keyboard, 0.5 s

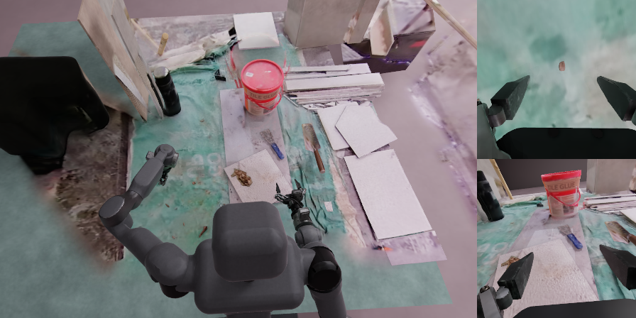R 204 1245 533, -19 28 94, 98 0 20, 88. L -415 1410 634, -24 97 6, 23 0 97, 87. Camera 1442, -1 88 47, 100 2 0

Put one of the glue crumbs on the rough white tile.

L> a12 f15 w1 q1 x19
